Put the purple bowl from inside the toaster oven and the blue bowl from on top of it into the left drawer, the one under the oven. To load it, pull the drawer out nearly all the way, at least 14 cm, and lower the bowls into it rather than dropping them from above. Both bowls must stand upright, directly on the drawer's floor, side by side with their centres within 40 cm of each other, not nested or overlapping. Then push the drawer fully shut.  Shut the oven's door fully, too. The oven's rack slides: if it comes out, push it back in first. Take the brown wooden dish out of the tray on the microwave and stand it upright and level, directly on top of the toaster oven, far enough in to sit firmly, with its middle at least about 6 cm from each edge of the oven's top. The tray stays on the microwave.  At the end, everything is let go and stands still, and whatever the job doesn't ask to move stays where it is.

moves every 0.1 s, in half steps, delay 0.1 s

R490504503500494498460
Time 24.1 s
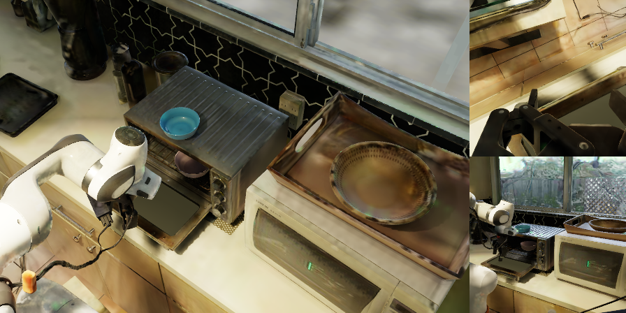C548 R417790454476597504454485588089e377699348

R481510506499488494460
R461518513497478488460
R446526519496468482460
R434534524495460478460
R429538527495454474467
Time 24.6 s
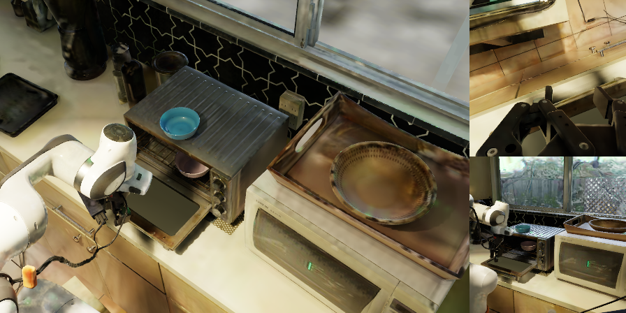C548 R410792456480598500445489583052e377698348

R429540529495452472477
R429540529493450473486
R429540531493450475500
R428536535493450475500
R428536539493450477500
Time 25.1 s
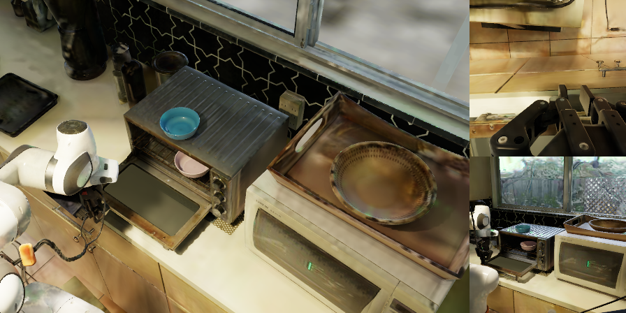C548 R395800459497600492423503563024e378697351

R427536543493450477500
R429538545493452477500
R429540547493452477500
R429544547493454477500
R430548549493454477500
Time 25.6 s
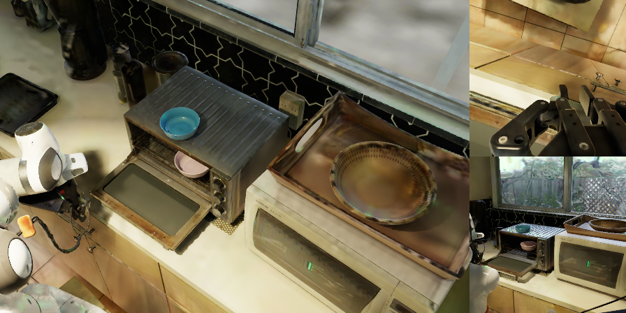C548 R382807465517598491408519535024e380695361

R434552551491454479500
R436554552491456479500
R438558556492456481500
R439560558492456481500
R439566560492456483500
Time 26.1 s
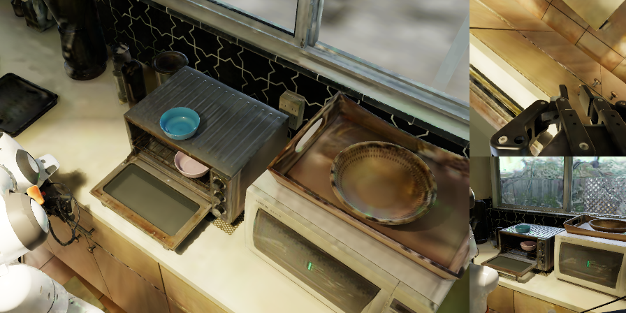C548 R371817471537593495407537504024e385694379

R441570558490458483500
R444574555490460483500
R446578555488460483500
R448582555488460481500
R454584554489460479500
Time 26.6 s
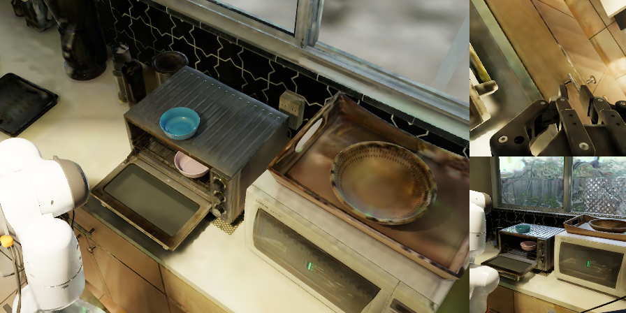C548 R362829479549587505417549474024e396699406

R459586556491460477500
R461584555493458475500
R463582557493458475500
R463580557493456473500
R477580559493460475500
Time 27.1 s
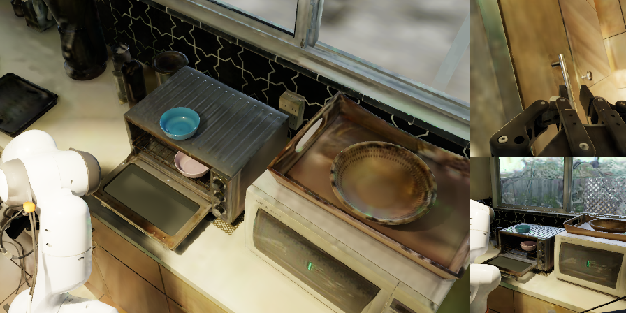C548 R355845487557580517435557450024e395714428

R489580558493464477500
R498556547496476482500
R515546540497486488500
R525534535499494492500
R526522531501496494500
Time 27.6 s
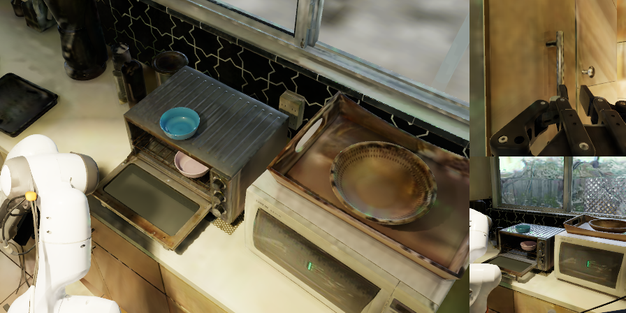C548 R353859493561575524450560438024e390725438

R524520529
R519518526
R517518524
R513514521
R509514521
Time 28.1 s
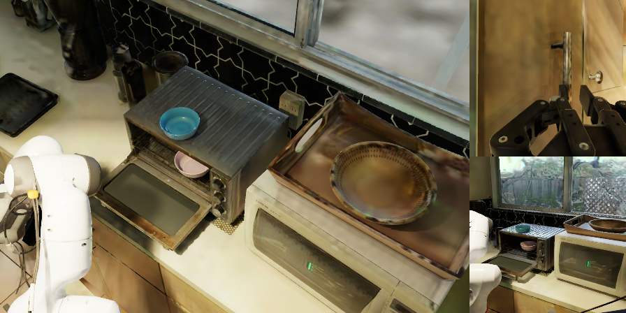C548 R358863495563574524452562437024e391728440

R508514519
R509514521
R511516521
R508514519
R504510518
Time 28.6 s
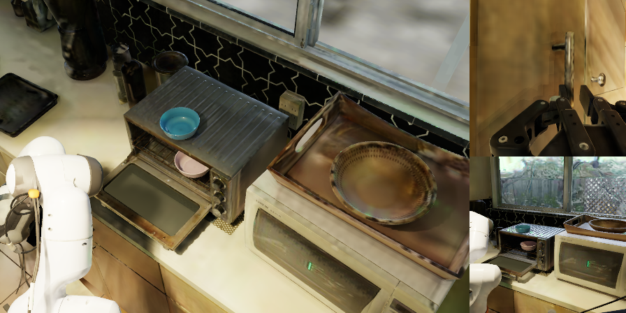C548 R360866496563574524452562437024e391729441

R502504516
R500502516
R500500516
R500500514
R500500514
R500500514
R500500514
R500500514
R499500512
R499500508
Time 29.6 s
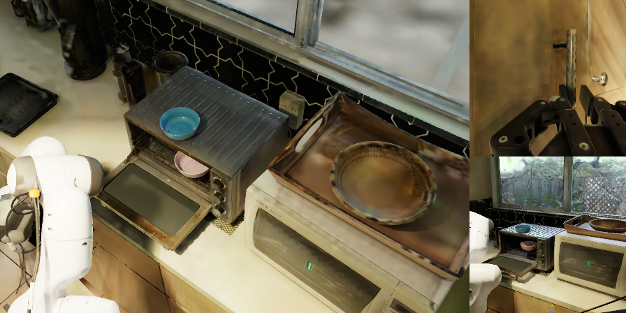C548 R361867498563574525452562437024e391730441

R499500504
hold
hold
hold
R500500500498500500476
R500500500498500500476
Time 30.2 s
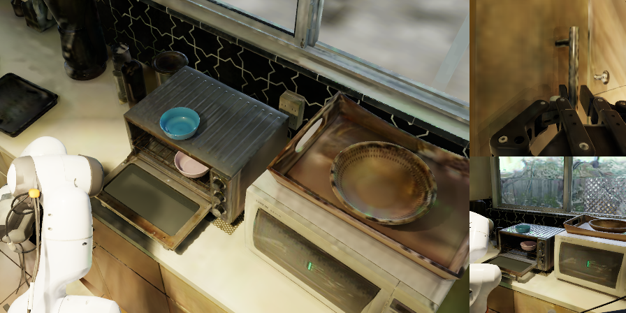C548 R361867498562574526452562437022e391730441

R500500500498500500479
R500500500498500500487
R500500500498500500487
R500500500498500500487
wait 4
R490500487
R481500474
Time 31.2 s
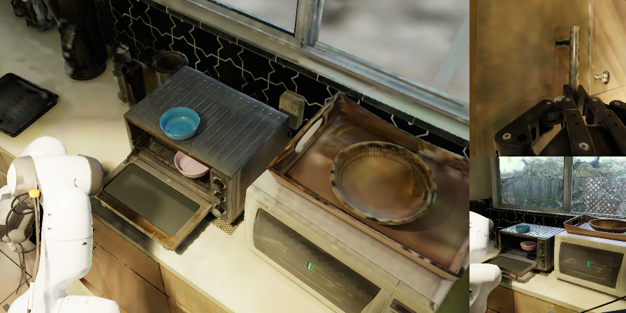C548 R361867498562574526453562437013e391730441

R464500450
R444500426
R442500423
R430500406
R422500395
R423500399
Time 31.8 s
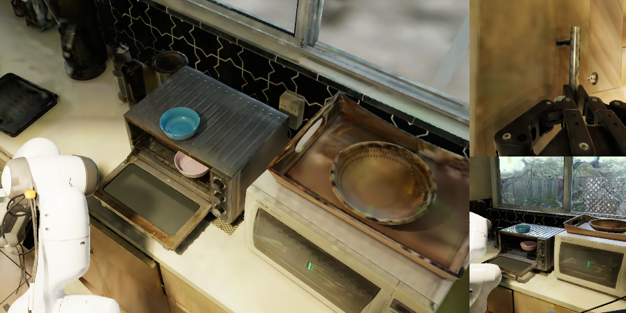C548 R356867492563573525454562436013e388730441

R420500395
R423500397
R428500404
R435500413
R444500424
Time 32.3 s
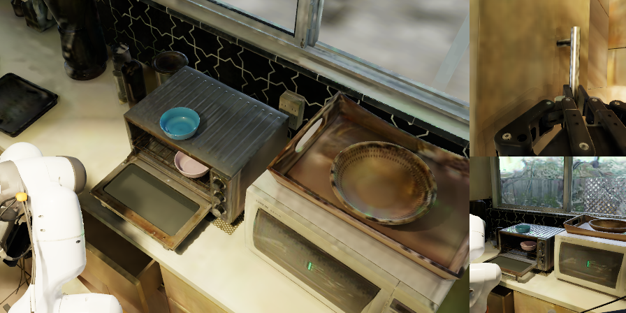C548 R345867478563573525454561436013e381729439

R454500437
R461500448
R468500456
R475500465
R476500467
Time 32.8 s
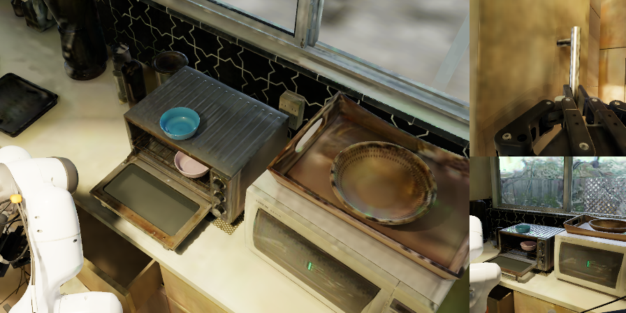C548 R340867471563574525454561436013e377729437

R476500467
R473500463
R471500459
R471500459
R473500463
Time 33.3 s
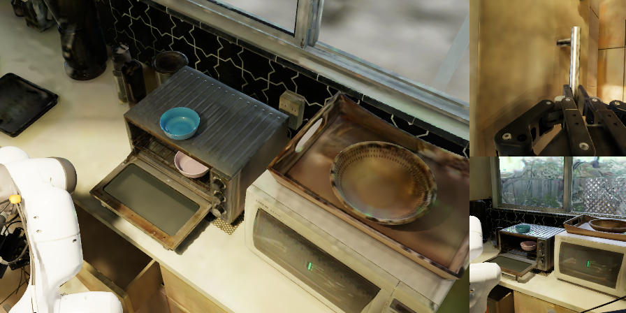C548 R338867469563574525454561436013e376729437

R476500467
R480500472
R483500476
R485500478
R488500483
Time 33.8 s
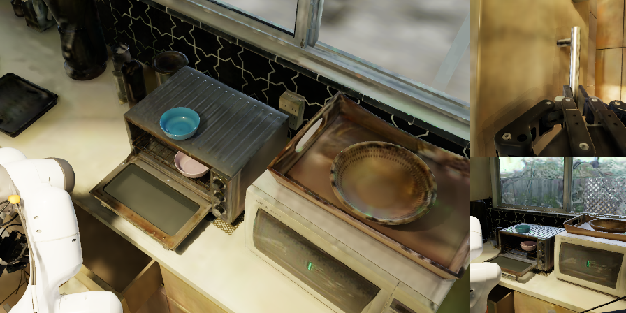C548 R336867466563574525454561436013e375729437

R495500491
hold
hold
hold
R500500500502502500514
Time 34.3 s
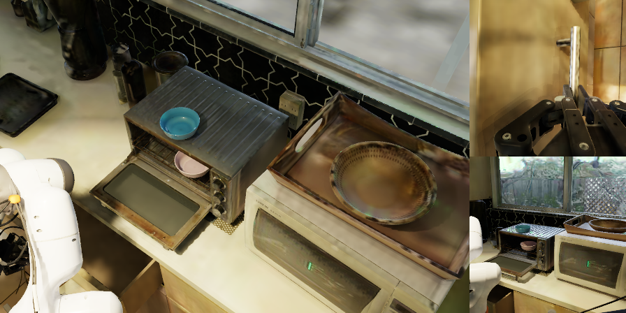C548 R335867465562574525453561436013e375730437

R500500500502502500506
R500500500502502500506
R506498503
R506500503
R506500503
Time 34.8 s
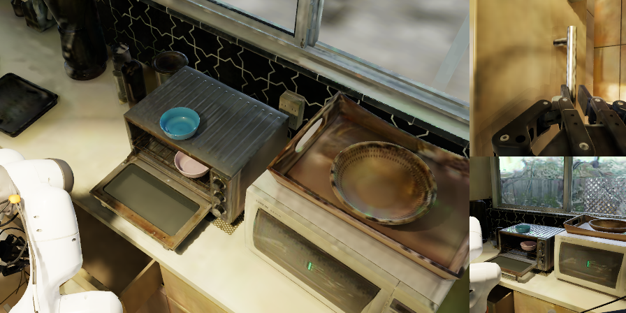C548 R334867464562574525452562437019e375730437

R506500503
R506500503
R506500503
R506500503
R506500503
R494482499
R479464493
R480422486
R484384482500496498500
R514354486500492496500
R556336497501490494500
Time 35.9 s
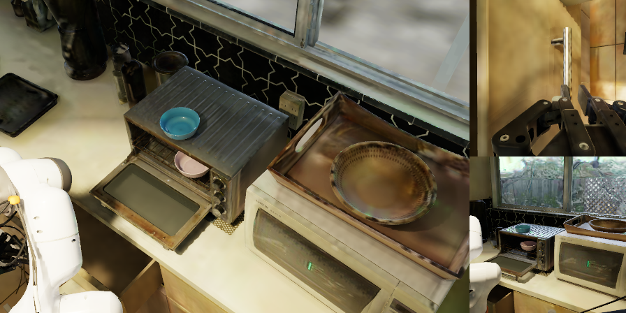C548 R330860462561575523450560437019e375726434

R571372505503492492500
R596376510505492491500
R604378507503492492500
R611368504501490494500
R620358507503490494500
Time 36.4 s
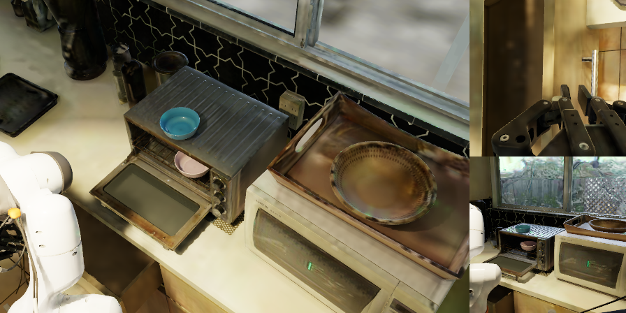C548 R337839462561575524453560435019e382710420

R602388507507490491500
R612390508509490489500
R620390505507490489500
R636384511507490489500
R617404514511492489500
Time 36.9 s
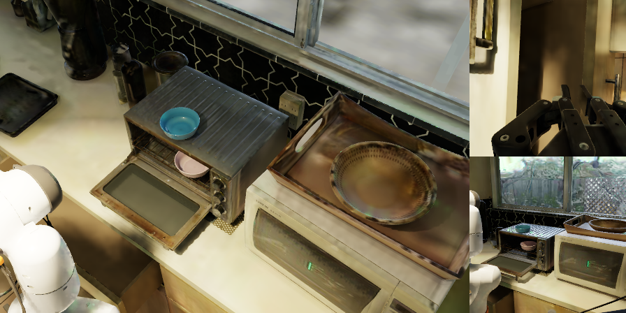C548 R350821462560576524454557432019e386695391

R625400517513492488500
R630404512509492491500
R645404512505492491500
R653400513505490493500
R655402511505490493500
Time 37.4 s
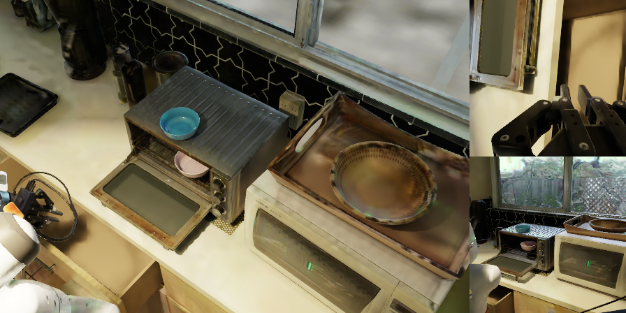C548 R370805467561573529459561433019e384694361

R654406507503490494500
R652410503501492494500
R635426503501492494500
R621438503501492494500
R614448506501492492500
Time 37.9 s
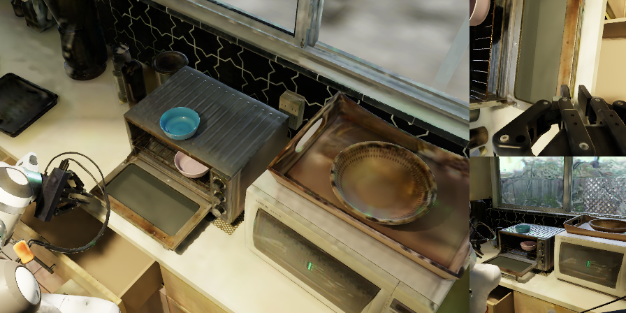C548 R394789471560573532461562432019e387698343

R589464503501492492500
R592468507501494492500
R596470508501494490500
R608468513501494490500
R590474507499494492500
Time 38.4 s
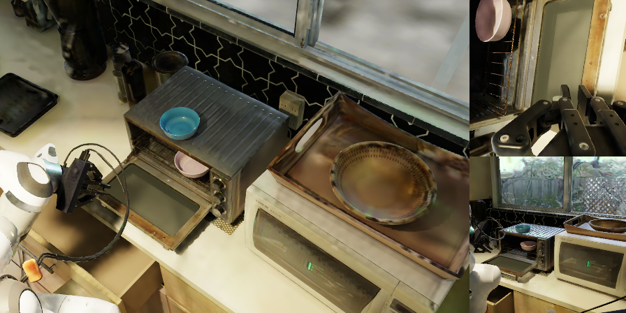C548 R408782473560572534463563432019e388700338

R592478509499494492500
R596478510499494490500
R606478513499494490500
R588484507499496492500
R590488509497496492500
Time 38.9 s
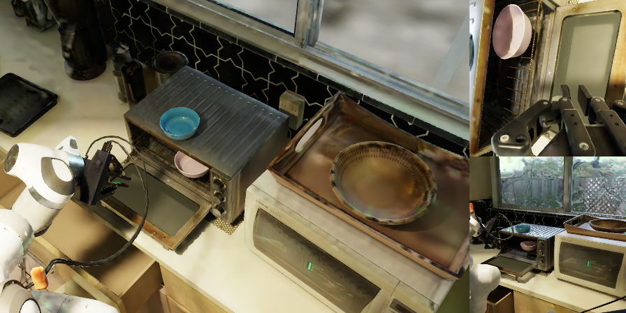C548 R423778477560572536465564431019e387700338

R593490515497494492500
R603492519497494492500e506484533
R587496515495496493500e508486531
R581496518495496493500
R573494521495494493500
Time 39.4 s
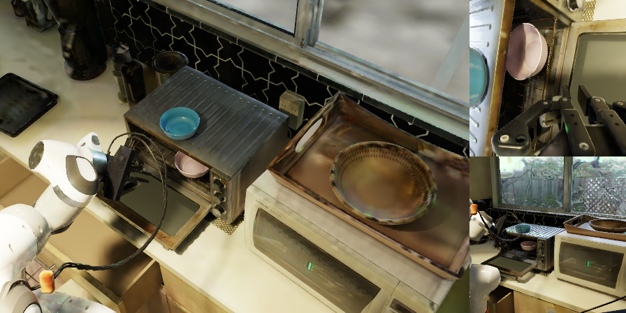C548 R436776479560571537467565431019e387699341

R573492521497494492500
R569494518495496495500
R562494512495496495500
R545496508495496495500
R541496507497496492500
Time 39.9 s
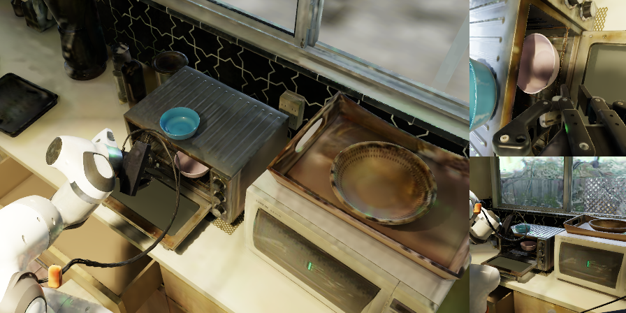C548 R445776482560571538468564431019e389697346

R539496505497496492500
R539496505497498492500
R541496505497498494500
R541494507497498494500
R541494507495496495500
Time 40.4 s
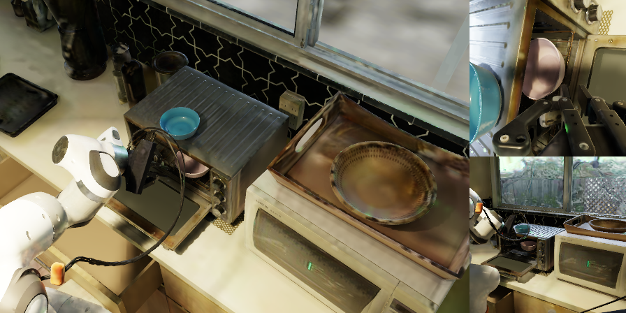C548 R449776483560570538468565431019e389696348

R537496503495496493500
R531498502495496493500
R524498499497496494500
R522498499497498494500
R522496497497498494500
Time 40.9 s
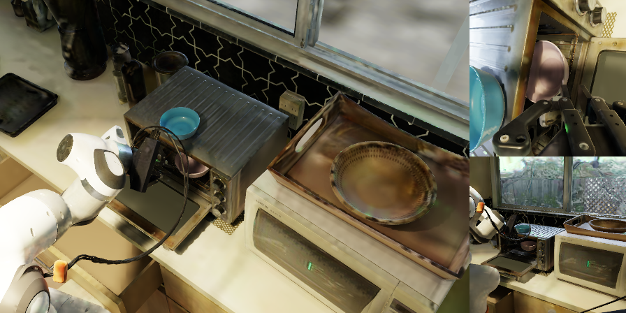C548 R451775484560570538469564430019e390695350

R522496497497498494500
R522496497497498494500
R522498497497498494500
R522498497497498494500
R522498497497498494500
R522498497497498494500
R522498497497498494500
R520498498497498494500
R512498499
R506498499
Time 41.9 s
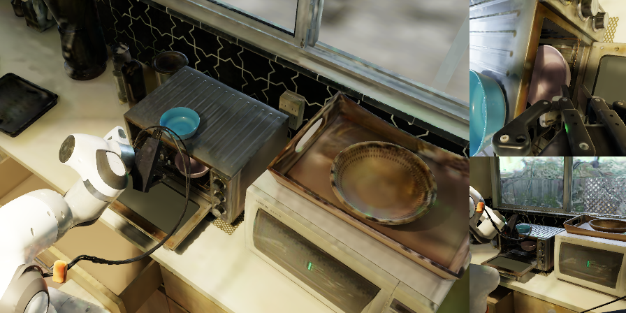C548 R453775484561570538470565430019e390695350

hold
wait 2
R513512506
R524524513
R533536520
R535540522
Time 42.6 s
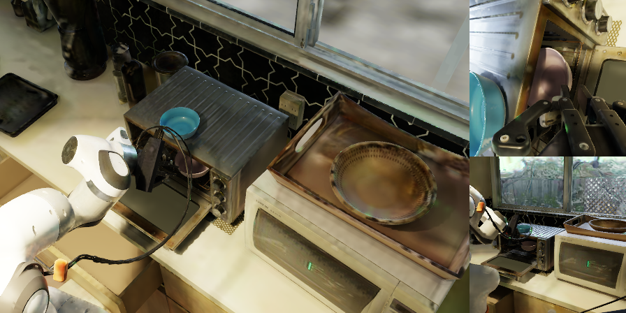C548 R455776484561569539473565429019e390695351

R531538524
R525532523
R514522518
R510516515
R508512513
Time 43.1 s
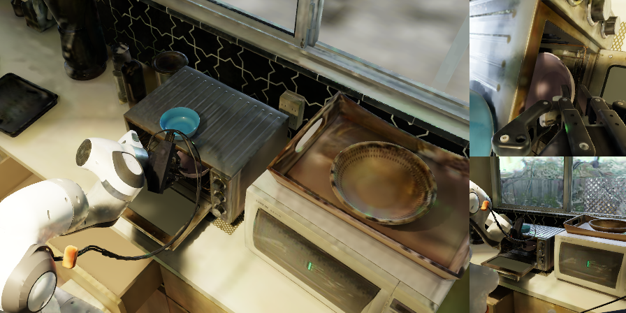C548 R461782487561569538473564428019e392693360

R509512511
R509512511
R511514511
R507512511
R505508509
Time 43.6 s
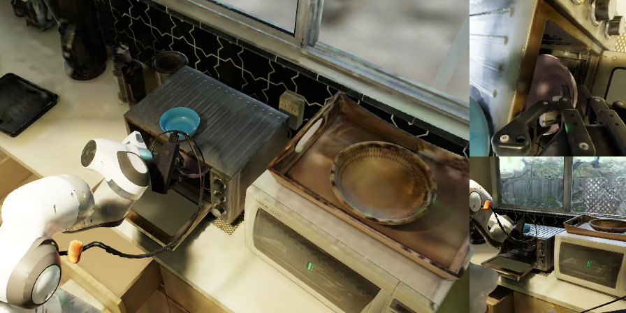C548 R463785488561569538473564428019e394692364

R501504508
R497502506
R497500504
R496500502
R496500502
R496500502
R496500502
